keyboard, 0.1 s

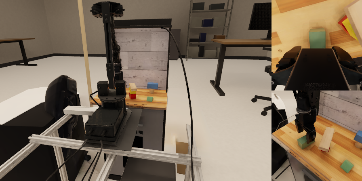R -97 292 783, 0 100 0, 90 0 -43, 51. Camera 341, -1 35 94, 100 1 0

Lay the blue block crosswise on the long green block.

> d1 f3
